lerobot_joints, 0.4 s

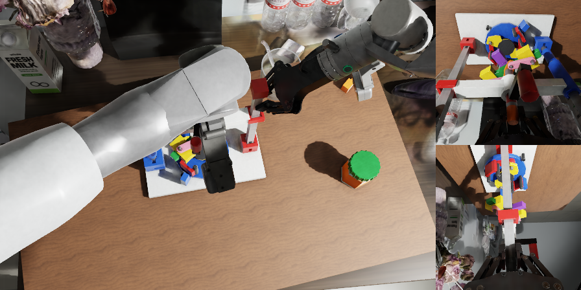R joints 111 49 -127 -84 -110 -6 -55, 470 -126 306, 4 70 -71, -100 5 0, 14. L joints -120 5 123 -82 -11 -18 -62, 476 -19 304, 27 3 -96, -3 100 2, 16. Camera 169 19 1042, 31 -7 -95, -23 -97 0
{"right_j1.pos": 110.6, "right_j2.pos": 49.3, "right_j3.pos": -126.9, "right_j4.pos": -84.1, "right_j5.pos": -110.4, "right_j6.pos": -5.6, "right_j7.pos": -54.9, "right_grip.pos": 19, "left_j1.pos": -120.2, "left_j2.pos": 4.5, "left_j3.pos": 123.1, "left_j4.pos": -81.8, "left_j5.pos": -11.5, "left_j6.pos": -17.7, "left_j7.pos": -62.3, "left_grip.pos": 22}

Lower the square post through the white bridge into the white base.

{"right_j1.pos": 109.4, "right_j2.pos": 49.0, "right_j3.pos": -127.2, "right_j4.pos": -83.7, "right_j5.pos": -110.6, "right_j6.pos": -4.6, "right_j7.pos": -54.2, "right_grip.pos": 0, "left_j1.pos": -120.2, "left_j2.pos": 4.5, "left_j3.pos": 123.1, "left_j4.pos": -81.8, "left_j5.pos": -11.5, "left_j6.pos": -17.7, "left_j7.pos": -62.3, "left_grip.pos": 6}
